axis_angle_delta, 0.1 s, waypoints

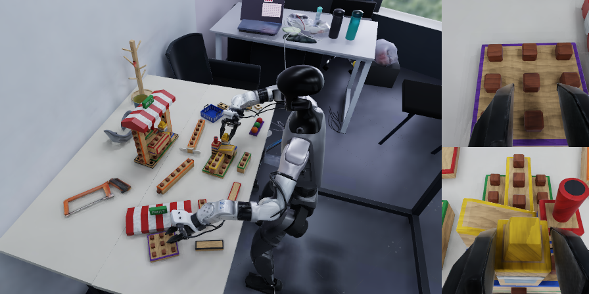R 295 -56 96, 8 87 -49, 100 -9 -1, 31. L 344 424 53, 73 47 -50, 55 -84 1, 26. Camera 13 864 972, 23 -68 -70, -95 -31 0

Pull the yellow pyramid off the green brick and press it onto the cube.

right position: -0.2 -0.5 -1.7; rotation: -0.75 0.64 -0.17 3.0; gripper: 2.0
left position: 0.0 0.1 0.1; rotation: -0.77 0.63 -0.02 0.2; gripper: 2.5
